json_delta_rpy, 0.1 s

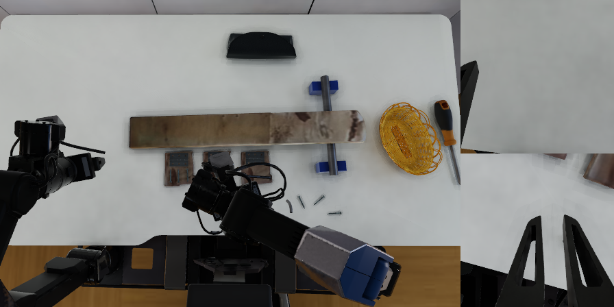R 168 -3 66, 19 6 -98, 37 -93 1, 15. L 221 328 121, 25 5 -97, 21 -98 0, 94. Camera 151 2 840, 14 1 -99, 3 -100 0

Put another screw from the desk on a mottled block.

{"right": {"position": {"x": -8.1, "y": -8.1, "z": -2.0}, "rotation": {"roll": 0.1, "pitch": 0.0, "yaw": 4.6}, "grip": 0.17}}
